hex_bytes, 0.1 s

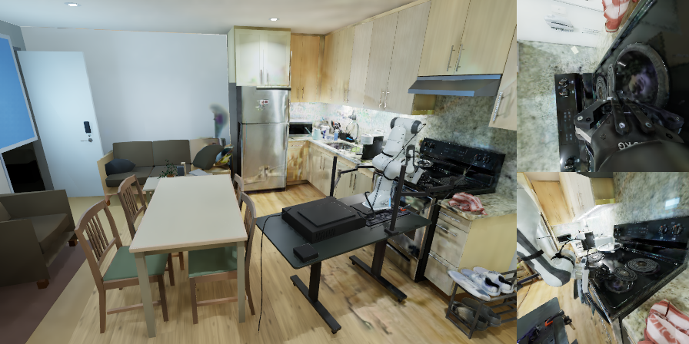R 1500 795 2130, 94 29 -17, -29 96 5, 7. Camera 899, 0 32 95, 100 0 0

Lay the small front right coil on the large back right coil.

8017FC7FE800800800FF8
